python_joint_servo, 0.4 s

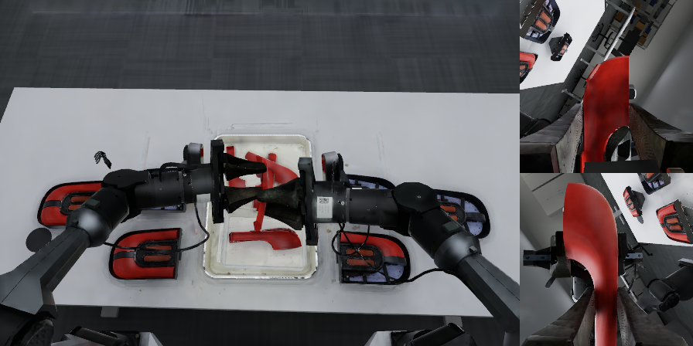R joints 20 75 -43 93 58 3, 221 -5 288, 14 96 -23, -51 -13 -85, 20. L joints -14 83 -47 -97 63 0, 269 11 272, 18 -97 -19, 51 -7 86, 44. Camera 1 -2 856, 43 1 -90, 0 -100 -2
right.servo_j([0.343, 1.304, -0.750, 1.620, 1.015, 0.046])
right.gripper.move(0.020)
left.servo_j([-0.243, 1.456, -0.812, -1.696, 1.102, -0.006])
left.gripper.move(0.044)

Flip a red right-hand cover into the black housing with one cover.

right.servo_j([0.343, 1.304, -0.745, 1.625, 1.015, 0.037])
right.gripper.move(0.000)
left.servo_j([-0.243, 1.456, -0.812, -1.694, 1.102, -0.007])
left.gripper.move(0.065)
